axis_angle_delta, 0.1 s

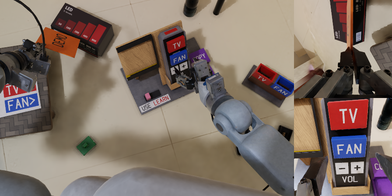R 491 -8 192, 65 49 -59, 60 -80 0, 72. L 433 442 269, 66 -6 -75, -72 26 -65, 3. Camera 101 41 1190, 24 5 -97, 20 -98 0

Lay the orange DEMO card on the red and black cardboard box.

right position: 0.0 0.0 0.0; gripper: 7.2
left position: 3.9 -0.8 -4.6; rotation: -0.21 -0.71 0.67 17.2; gripper: 0.0
